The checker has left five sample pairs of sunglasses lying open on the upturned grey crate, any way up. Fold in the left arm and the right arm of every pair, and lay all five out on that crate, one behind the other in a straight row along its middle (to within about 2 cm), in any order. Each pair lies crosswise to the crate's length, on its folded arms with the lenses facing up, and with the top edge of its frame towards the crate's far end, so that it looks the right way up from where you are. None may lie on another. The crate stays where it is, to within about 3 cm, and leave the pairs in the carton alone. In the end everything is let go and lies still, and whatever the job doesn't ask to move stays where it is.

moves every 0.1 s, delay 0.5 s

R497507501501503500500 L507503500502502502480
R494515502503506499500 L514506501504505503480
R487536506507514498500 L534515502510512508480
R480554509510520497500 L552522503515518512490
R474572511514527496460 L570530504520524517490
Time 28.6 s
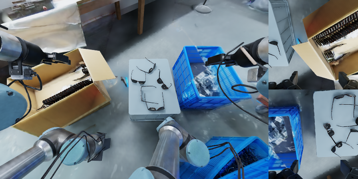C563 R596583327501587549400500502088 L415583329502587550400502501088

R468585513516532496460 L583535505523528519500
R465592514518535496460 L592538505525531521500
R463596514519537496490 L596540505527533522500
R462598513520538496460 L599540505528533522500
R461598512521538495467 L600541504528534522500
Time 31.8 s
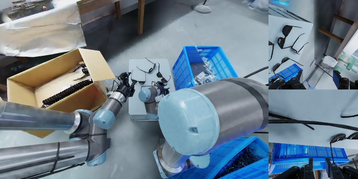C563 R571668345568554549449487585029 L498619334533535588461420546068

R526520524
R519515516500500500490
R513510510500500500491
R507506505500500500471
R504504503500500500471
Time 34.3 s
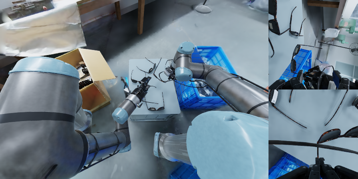C563 R574657355503600503443499582003 L531632335558522578499404528068

R493488493489500516497 L504502501
R496493496494500508497
R498496498497500504497
R499498498
R499499499
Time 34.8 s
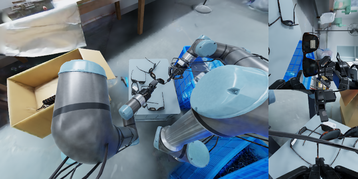C563 R566649345451578460438501578003 L543638335567519571512402514068

hold
hold
hold
hold
L505500505499499500500
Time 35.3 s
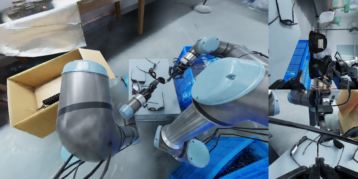C563 R565647344444569455438500578003 L544638335568519571513402513068

L511500510498498501500
L520502519498498502500
L527503526498498502500
L527504526
L525506525
L518505518
L511504511
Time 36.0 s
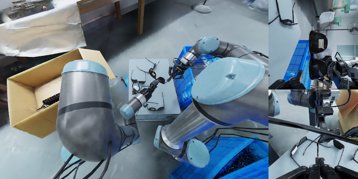C563 R565647344444569454438501578003 L545638336567519571513402514068

L507502506500500500460
L504502503500500500460
L502501502500500500460
hold
R500499500500500500519 L501501501500500501460
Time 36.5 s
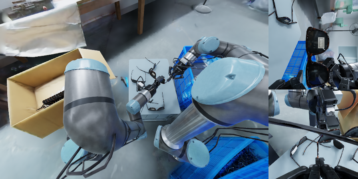C563 R565647344444569455438501578003 L552639343566521572514402515068

R500499500500500500519 L500500500500500500460
R502490501500500500519 L500500500500500500460
R504482503500500500519 L500500500500500500460
R499471513505491502511
R494462521511483504500
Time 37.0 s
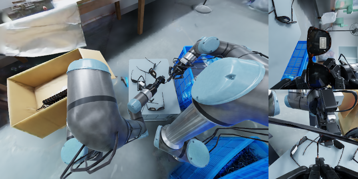C563 R565647344444569455437501578003 L553640345566521572514402516052

R480469532521467509500
R467479539529453512500
R457489545535443515478
R451496548539437517478
R447499550540433517478
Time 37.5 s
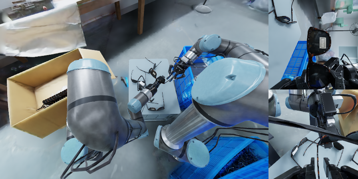C563 R565643344444569454436500577022 L553640345566521572514402515052

R445501551541432518490
R444502551542431518488
R444502552542431518500
R450512545537439516500
R455521538532447513500
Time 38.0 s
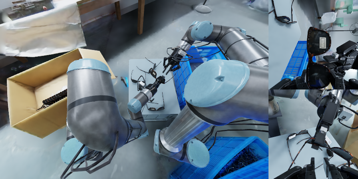C563 R556637355458577453411472535017 L553640345566521572514402515052

R477528517522463509500
R498533498514477506500
R519527477508488503500
R534517462504494502500
R536508451502497501500
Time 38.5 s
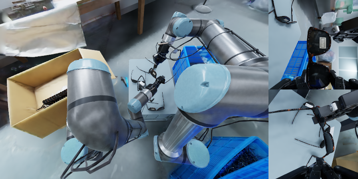C563 R540638370472589464421457457000 L553640345566521572514402515052

R532503445
R522500450
R513499457
R507499471
R503500482
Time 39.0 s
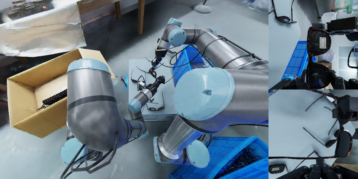C563 R539646369474592471438461432000 L553640345566521572514402515052

R507494495
R512488503
R529481499
R545475495
R559477478
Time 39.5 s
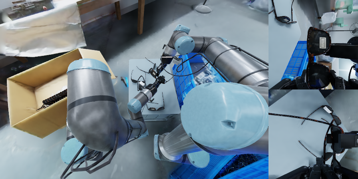C563 R546646355474592471438461431000 L553640345566521572514402515052

R568481463
R565495456
R558508453
R532520472
R508529491
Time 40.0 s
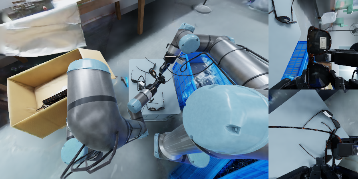C563 R552642353474592471439461431000 L553640345566521572514402515052

R483524514
R465518530
R452511534
R445504535
R449501526
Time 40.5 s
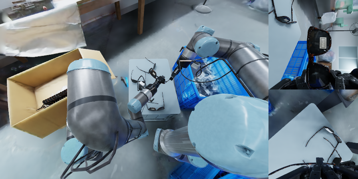C563 R569641343474592471439461431000 L553640345566521572514402515052

R456500518
R469499511
R481499506
R490496509
R496492512
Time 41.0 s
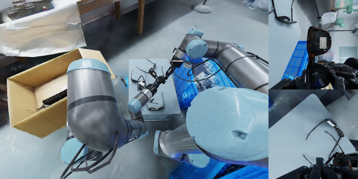C563 R559646349474592471438461431000 L553640345566521572514402515052

R498481523
R500471533
R500464539
R498461541
R498467535
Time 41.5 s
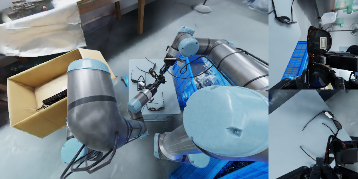C563 R551646352474592471438462431000 L553640345566521572514402515052

R497474528
R498483519
R498490512
R499495507
R499498504
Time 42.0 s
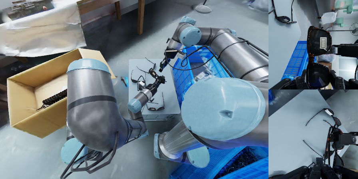C563 R550637361474592471438461431000 L553640345566521572514402515052

R499499502
hold
hold
hold
hold
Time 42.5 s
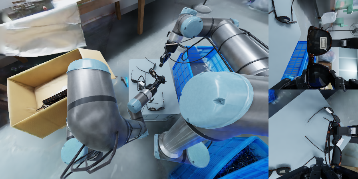C563 R550632367474592471438461431000 L553640345566521572514402515052

hold
R510499500502500497500 L499502499502505505490
R520497500505500495500 L497504499503509509490
R539493501509500491528 L493511498508521520490
R555489502513501487528 L489516496512532530490
R555489502513500488528 L486521495516542539490
R550490501512500489528 L483525494518549545490
R535493500509500492517 L481527493520553548490
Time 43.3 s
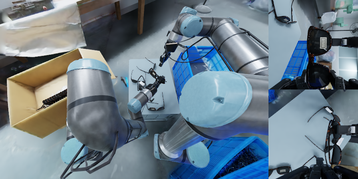C563 R550632367474592472438462431000 L553640345566521572515402515052

R522495500505500495500 L479527493520555549490
R512497499503500497500 L478526493520556550490
R507498499 L477526493520556550490
R504499499 L476525493520556551490
R503499499 L476525493520557551490
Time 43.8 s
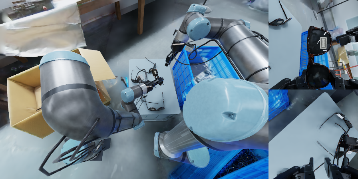C563 R563630368484597483435476428028 L551645344577538551548413492052

L475525494519557551490
L475525494519557551490
L475528495519557552490
L475531495520557552490
L479541496517547543490
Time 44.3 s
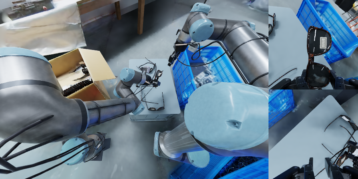C563 R567629368487598486434481427028 L545654342567572520567453443052

L483553497513538535490
L489558498508525523490
L494560499505515514490
L497552500502508507490
L498545500501504504490
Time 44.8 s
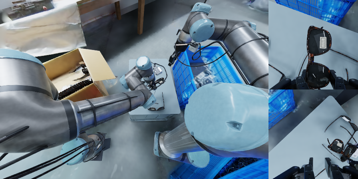C563 R568628368488598486434482427028 L538663341528596509534498406052

L498535500
L499527499
L499518499500500500514
L499511499500500500510
L499506499500500500510
